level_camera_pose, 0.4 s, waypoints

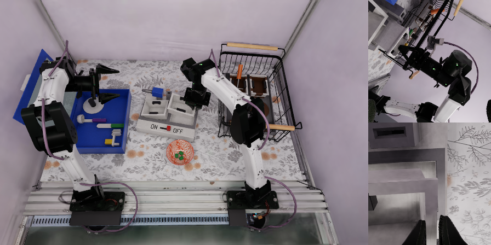R 79 805 537, -4 100 1, 97 4 -23, 9. L -237 674 552, 93 26 26, 9 -84 54, 90. Camera 937, 3 87 50, 100 -4 0
R520701384496600501597504477009 L441668388593526526509416554090

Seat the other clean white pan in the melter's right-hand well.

R520707383510599495598489481000 L441668388593526526509416554091
